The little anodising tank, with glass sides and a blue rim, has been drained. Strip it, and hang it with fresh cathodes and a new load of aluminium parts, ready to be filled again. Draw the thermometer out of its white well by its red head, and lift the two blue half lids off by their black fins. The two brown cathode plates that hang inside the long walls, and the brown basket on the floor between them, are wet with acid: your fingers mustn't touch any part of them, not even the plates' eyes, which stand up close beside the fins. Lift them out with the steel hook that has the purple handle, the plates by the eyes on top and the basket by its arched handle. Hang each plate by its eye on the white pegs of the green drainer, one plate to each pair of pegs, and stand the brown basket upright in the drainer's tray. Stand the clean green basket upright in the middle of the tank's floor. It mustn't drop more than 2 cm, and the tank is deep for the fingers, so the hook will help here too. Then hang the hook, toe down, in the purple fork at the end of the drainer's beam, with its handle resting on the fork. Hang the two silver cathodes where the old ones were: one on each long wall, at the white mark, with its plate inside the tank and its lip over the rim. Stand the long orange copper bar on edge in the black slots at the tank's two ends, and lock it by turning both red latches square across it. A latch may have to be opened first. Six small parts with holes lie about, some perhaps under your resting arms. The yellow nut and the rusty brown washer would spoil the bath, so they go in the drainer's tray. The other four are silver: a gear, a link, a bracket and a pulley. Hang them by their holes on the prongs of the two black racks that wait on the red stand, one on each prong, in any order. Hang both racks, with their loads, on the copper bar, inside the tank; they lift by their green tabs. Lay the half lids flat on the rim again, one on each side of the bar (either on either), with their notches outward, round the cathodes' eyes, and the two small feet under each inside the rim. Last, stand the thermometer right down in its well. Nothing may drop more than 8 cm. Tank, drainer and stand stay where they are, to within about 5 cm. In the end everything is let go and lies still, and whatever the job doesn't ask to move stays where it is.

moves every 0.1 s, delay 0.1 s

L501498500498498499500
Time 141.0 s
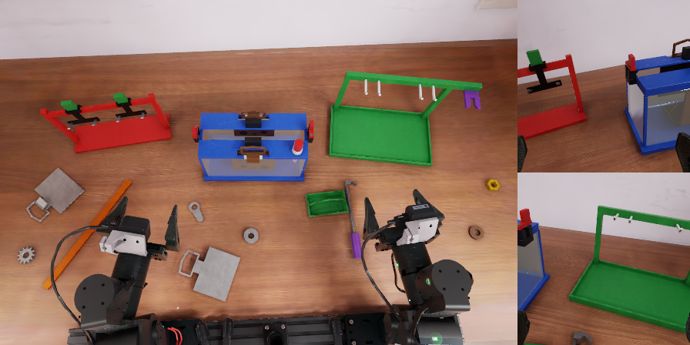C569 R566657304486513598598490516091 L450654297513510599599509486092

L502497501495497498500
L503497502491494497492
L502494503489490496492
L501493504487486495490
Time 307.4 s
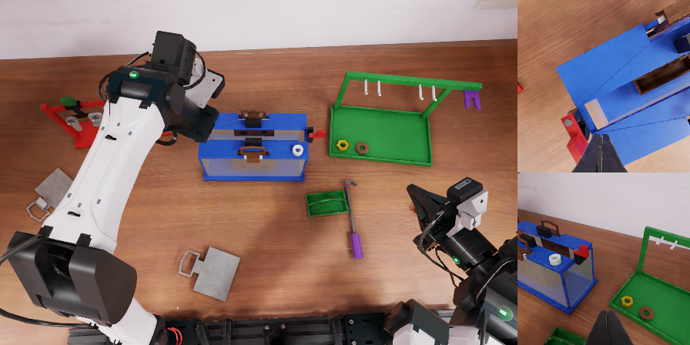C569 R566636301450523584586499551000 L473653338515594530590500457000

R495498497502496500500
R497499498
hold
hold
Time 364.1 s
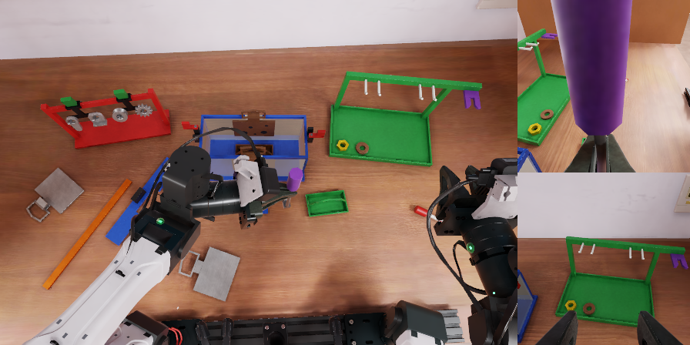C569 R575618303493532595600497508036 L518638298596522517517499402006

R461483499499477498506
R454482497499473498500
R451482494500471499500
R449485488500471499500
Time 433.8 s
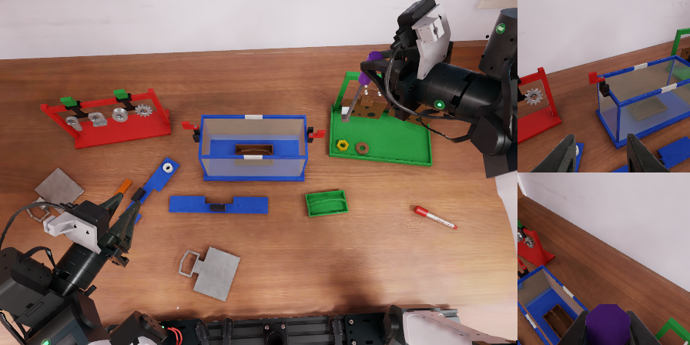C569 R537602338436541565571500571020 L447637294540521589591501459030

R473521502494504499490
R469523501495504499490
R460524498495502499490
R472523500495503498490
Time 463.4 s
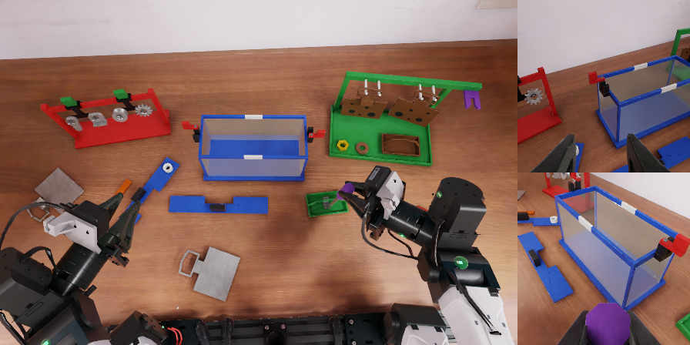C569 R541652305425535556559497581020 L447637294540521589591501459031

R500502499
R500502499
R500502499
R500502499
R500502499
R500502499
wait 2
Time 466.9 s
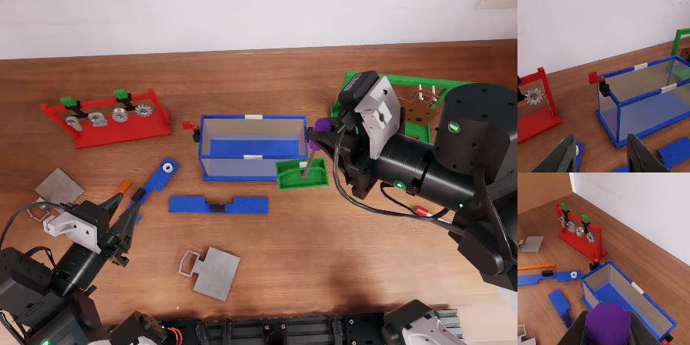C569 R518598311429543556562501578020 L447637294540521589591501459031

R477483537503509501490
R476486536503508501490
R477489534503507501490
R476492535503506501490
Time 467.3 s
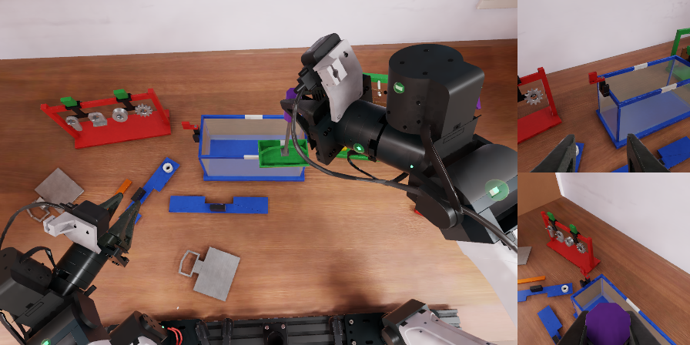C569 R509598322432543559566501575020 L447637294540521589591501459031

R475492535503505501490
R476491533503505501490
R476492532503505501490
R478492529504505501490
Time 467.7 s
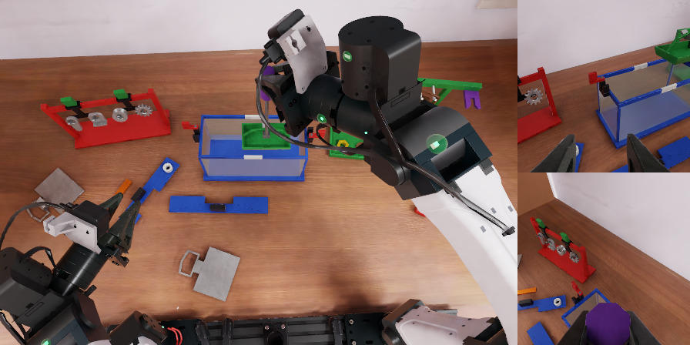C569 R500601332433544560567502574020 L447637294540521589591501459031

R483490522504504502490
R492497511504504501490
R498500504504504501490
R500505500503503501490
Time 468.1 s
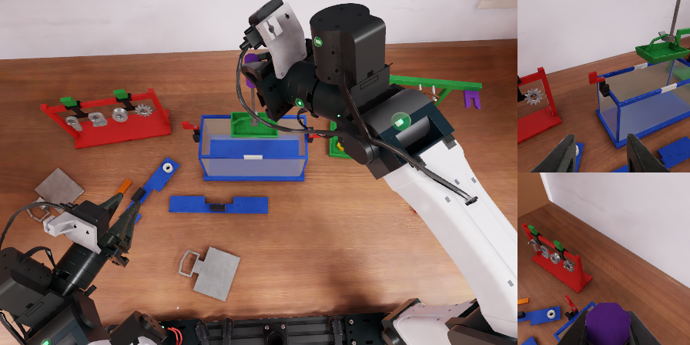C569 R496602338433541562568501573020 L447637294540521589591501459031

R502510497501503500490
R503501496502503501490
R504493496504503501490
R504489496505503502490
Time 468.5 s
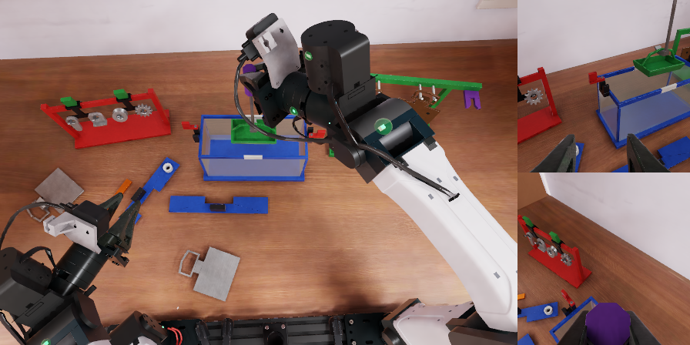C569 R496610338434544561568502573020 L447637294540521589591501459031

R502489498504503501490
R501492500503503500490
R499492501502503500490
R499493501502503500490
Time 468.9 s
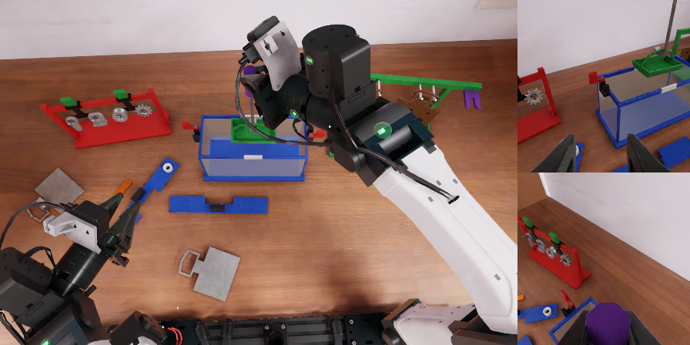C569 R496610338434543561568501573020 L447637294540521589591501459031

R499492501502503500490
R499492501502502500490
R499492501502502500490
R499492501502502500490
R499492501502502500490
R499492501502502500490
R499492501502502500490
R499492501
R500493502
R500493502
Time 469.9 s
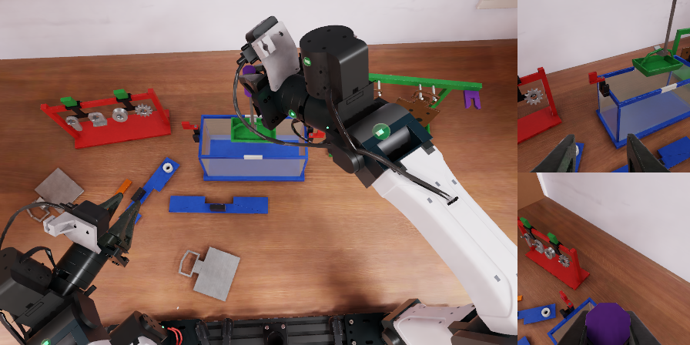C569 R496610338435543562569500572020 L447637294540521589591501459031

R500493501
R500494501
R500494501
R500494501
R500494501
R500494501
R500494501
R500495501
R499497501
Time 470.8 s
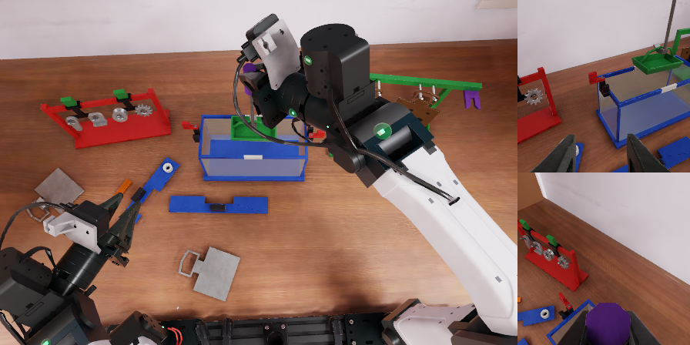C569 R496608338435542563570500572020 L447637294540521589591501459031

hold
hold
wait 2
R500506498
R502510496501500501490
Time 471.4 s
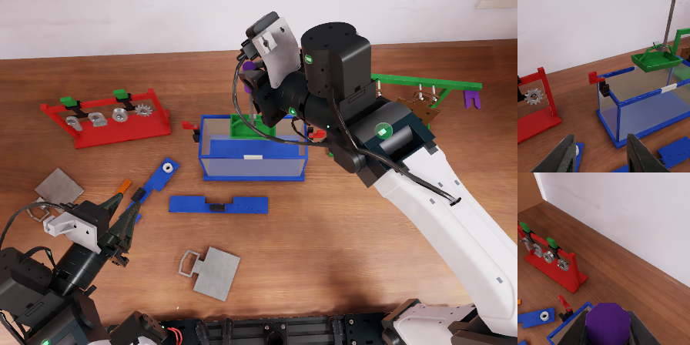C569 R496608338435542563570500572020 L447637294540521589591501459031

R501526496
R502541495
R503547494
R503546494
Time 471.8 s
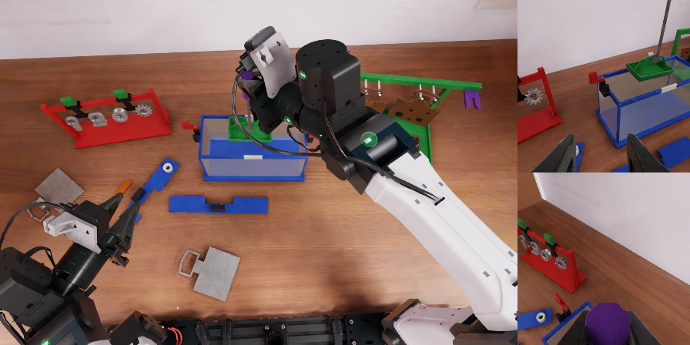C569 R494619339435541564570500572020 L447637294540521589591501459031

R504531493
R504530493499500499490
R502533496499500499490
R502542497497500498490
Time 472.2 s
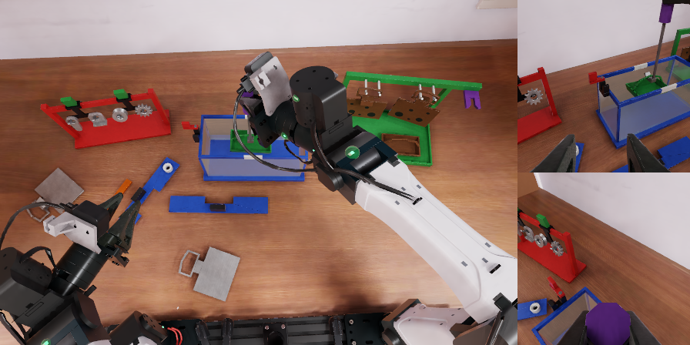C569 R494629339435541564570500572020 L447637294540521589591501459031

R502535496497500497490
R502535496497500497490
R502535497497500498490
R502538497497500498490
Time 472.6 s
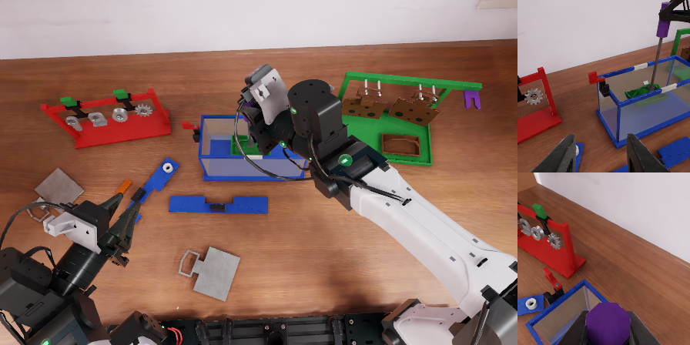C569 R494634339435540564570500572020 L447637294540521589591501459031

R503541497496500497490
R504540496496500497490
R505536496497500497490
R505533496497500498490
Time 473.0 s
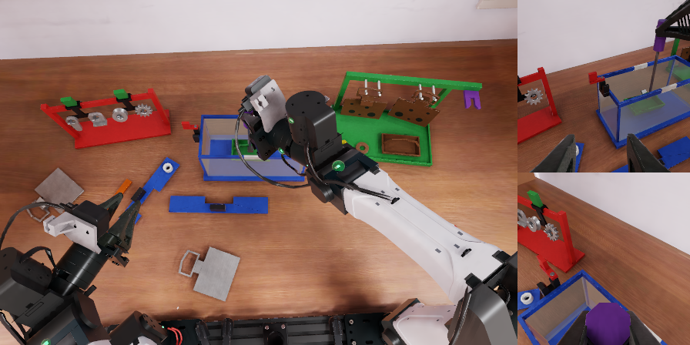C569 R494642339435541564570500572020 L447637294540521589591501459031

R505532496497500498490
R505531496497500497490
R505531496497500497490
R505527496497500497490
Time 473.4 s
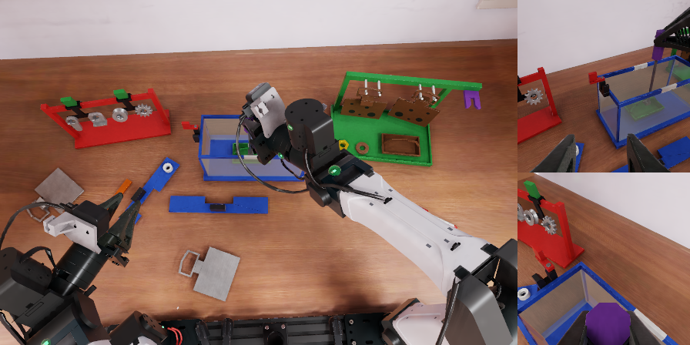C569 R494645339435540564570500572020 L447637294540521589591501459031

R504520496498500498490
R503511496
R503511496
R503511496
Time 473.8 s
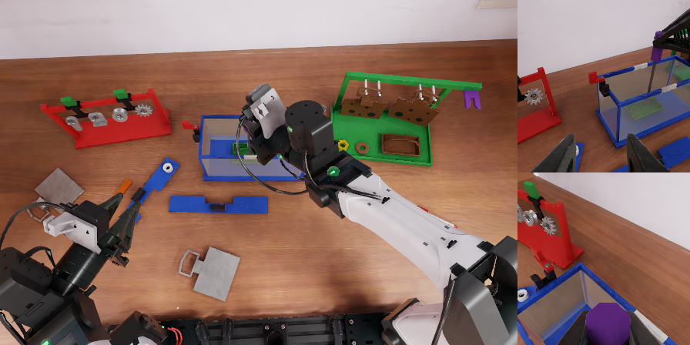C569 R494646339435540564570500572020 L447637294540521589591501459031

R503511496
R503511496
R503510496
R503510496
R503510496
R503510496
R503510496
R503510496
R502508497
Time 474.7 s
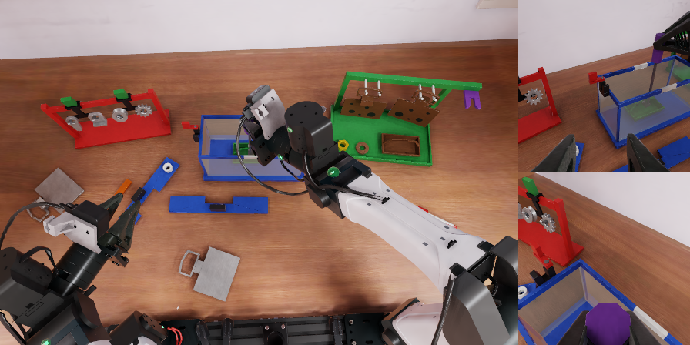C569 R494648339435542564570500572020 L447637294540521589591501459031

R501504498
R501502499
R501502499
R501502499
R501502499
R501502499
R501502499
hold
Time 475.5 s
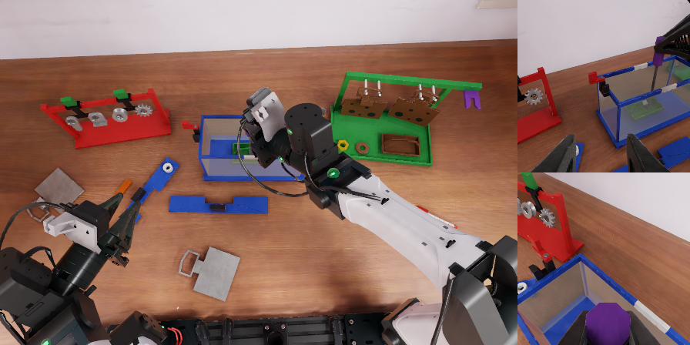C569 R494649339435542563570500571020 L447637294540521589591501459031

hold
hold
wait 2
R497491499501500501490
R495482498
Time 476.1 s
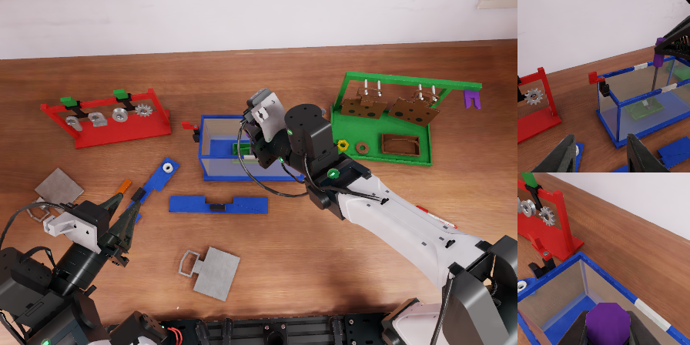C569 R495649338435543563570500571020 L447637294540521589591501459031

R493481497500500500490
R492479498
R492479498501500501490
R493480498501500501490
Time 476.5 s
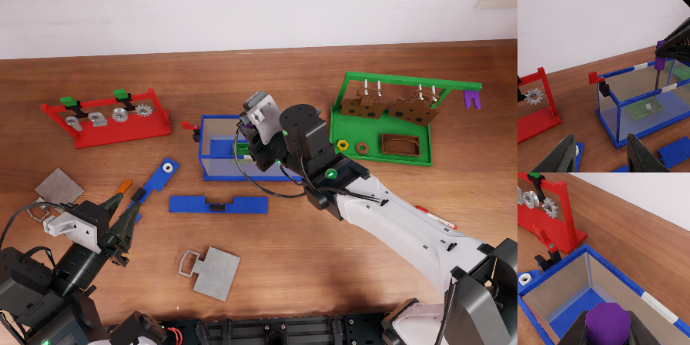C569 R494650336437547561570500572020 L447637294540521589591501459031

R494479499
R495478500502501503490
R499481495503501504490
R503483490504501504490
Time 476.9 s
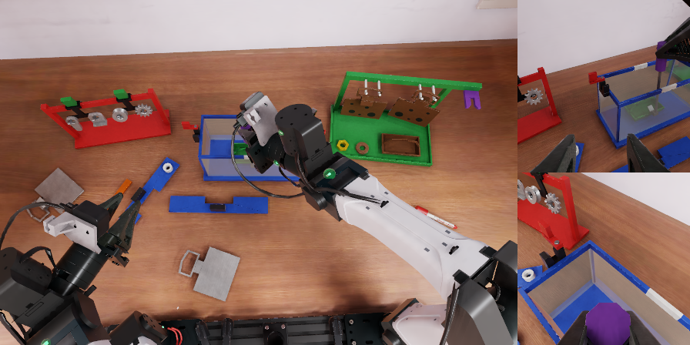C569 R493649335437549560569500572020 L447637294540521589591501459031

R506478488505501506490
R507475488506501506490
R504459496507500506490
R501447503507500506490
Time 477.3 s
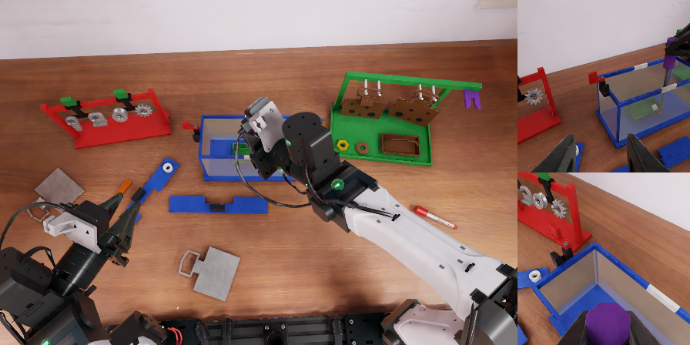C569 R495645331436545563570499572020 L447637294540521589591501459031

R499437505506499505490
R498428505506499506490
R496426506505498505490
R495430507504498504490
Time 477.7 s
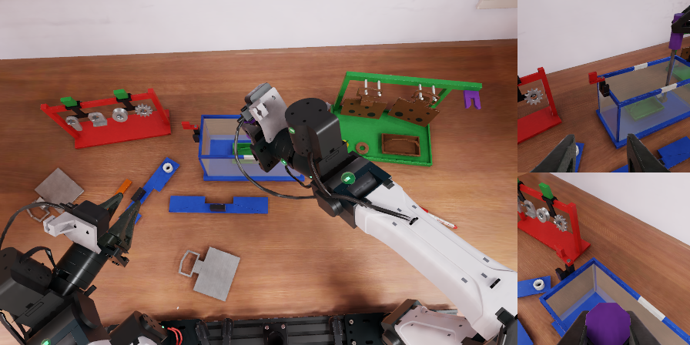C569 R495632332437546562570499571020 L447637294540521589591501459031

R496428508504498504490
R498429508504498504490
R516437506505499504490
R534446505507500505490
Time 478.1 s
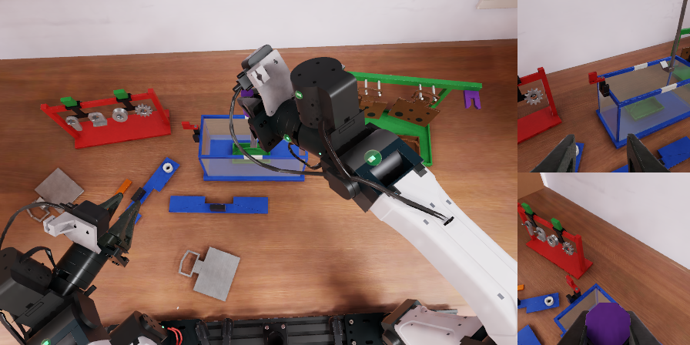C569 R496612333436544563570499572020 L447637294540521589591501459031

R544468504504500503490
R544475501504498503490
R541483498503497502490
R528490496502496501490
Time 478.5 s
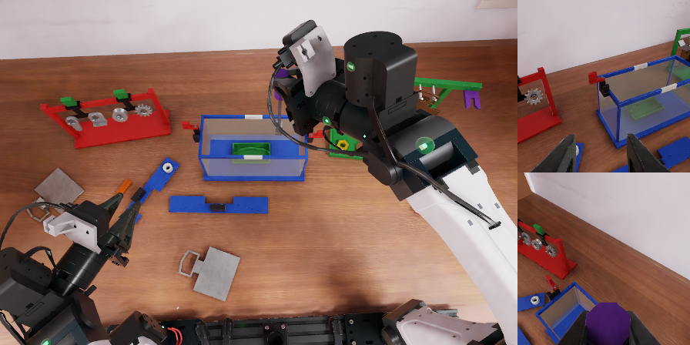C569 R512607336439543566573499568020 L447637294540521589591501459031

R527491496502495501490
R530486498503495502490
R537480499505497502490
R527479496505496502490
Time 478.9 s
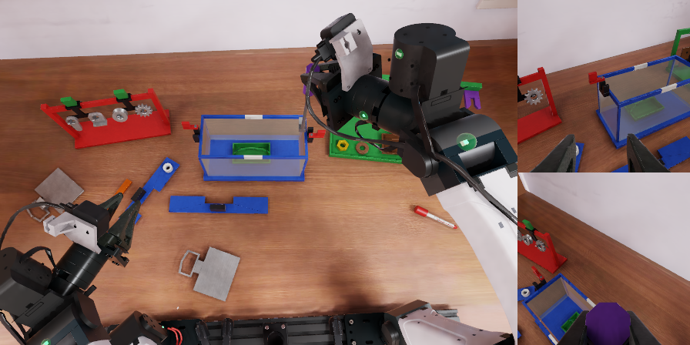C569 R524607338440544566574499567020 L447637294540521589591501459031

R527479495506495502490
R531480497506495502490
R539478498506496502490
R526478496506495501490
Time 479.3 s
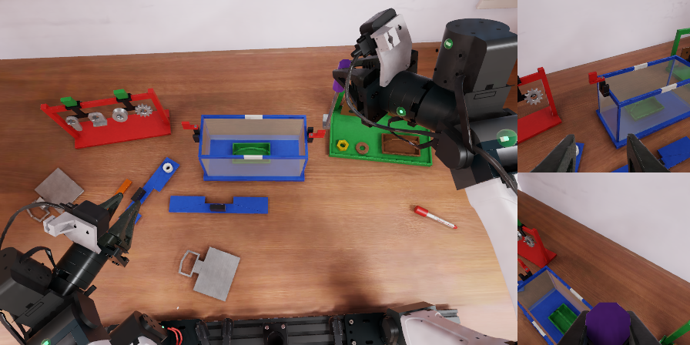C569 R536607339441545567575500566020 L447637294540521589591501459031

R521480497507495501490
R521484500506494502490
R529490503504496502490
R530493505503496501490
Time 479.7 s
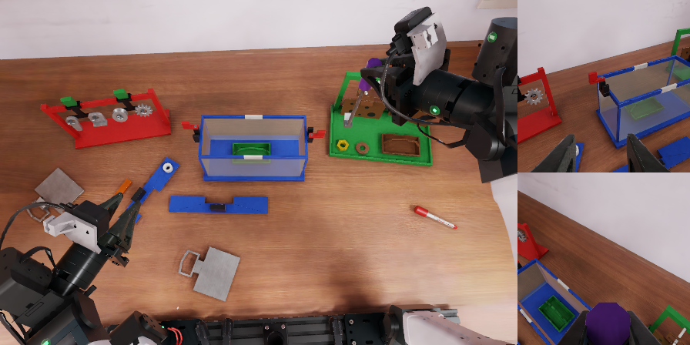C569 R546606339441544568575500566020 L447637294540521589591501459031

R532496506504495501490
R535498506504495501490
R537499505505495501490
R525495504505495501490
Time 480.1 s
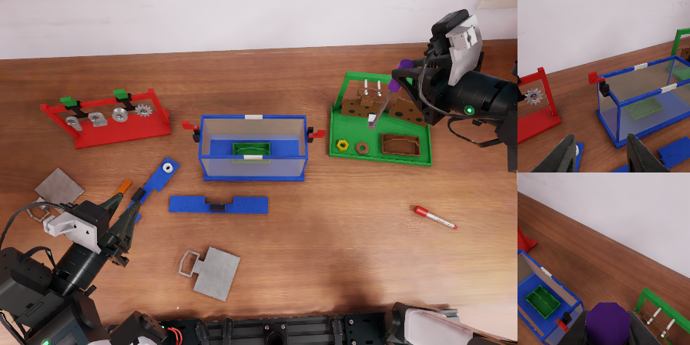C569 R560610341442545568576501564020 L447637294540521589591501459031

R525495504506494501490
R528497504506495501490
R536501505506496501490
R527500504505496501490
